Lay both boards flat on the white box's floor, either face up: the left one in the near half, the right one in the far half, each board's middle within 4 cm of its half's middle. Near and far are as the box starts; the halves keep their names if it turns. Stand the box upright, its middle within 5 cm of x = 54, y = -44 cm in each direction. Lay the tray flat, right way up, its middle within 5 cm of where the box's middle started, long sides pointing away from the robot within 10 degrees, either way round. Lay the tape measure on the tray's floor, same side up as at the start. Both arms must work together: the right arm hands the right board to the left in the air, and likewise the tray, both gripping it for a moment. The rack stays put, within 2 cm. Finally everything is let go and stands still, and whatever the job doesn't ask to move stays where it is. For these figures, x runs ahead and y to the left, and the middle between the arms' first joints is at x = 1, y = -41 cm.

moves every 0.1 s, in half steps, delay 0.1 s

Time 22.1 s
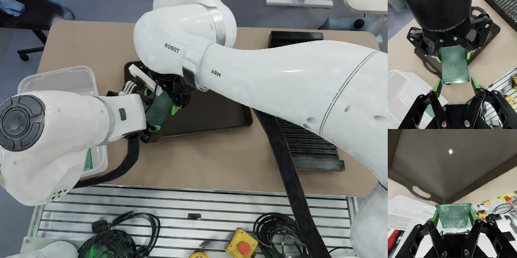C570 R479657325479592467584500445079e570572257 L471649311525589538584500445084e389551200

L502512505
L502510505
L502508505
L502510505
L502510505
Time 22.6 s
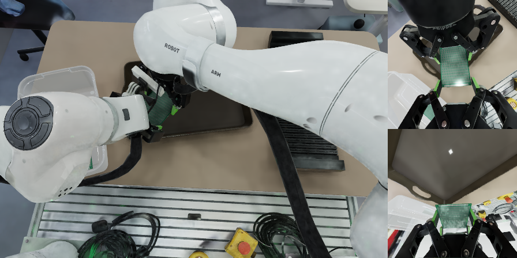C570 R479657325479592467584500445079e570572257 L472652312525589538584500445084e391551202

L502510505
L500508504
L501504503
hold
L500500500500500500460
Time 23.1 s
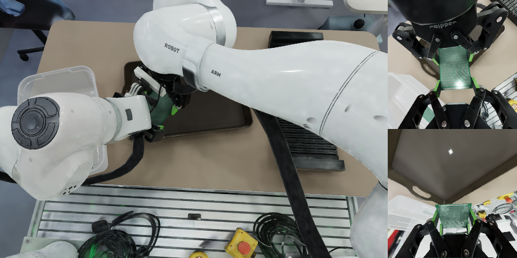C570 R479657325479592467584500445079e570572257 L473654313525589538584500445084e392550204

L497500501500500500460
L500500500500500500460
L500500500500500500460
L500500500500500500460
hold
